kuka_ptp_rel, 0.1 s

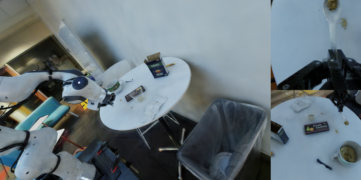R joints -35 -22 25 -155 59 128 66, 423 29 83, 26 51 -82, 88 -48 -2, 10. Camera 226 -758 515, 40 77 -50, 60 -63 -50

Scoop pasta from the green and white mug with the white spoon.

PTP_REL {A1 0.05, A2 1.19, A3 0.11, A4 -0.50, A5 1.04, A6 1.43, A7 -1.51}
GRIP(0.0)
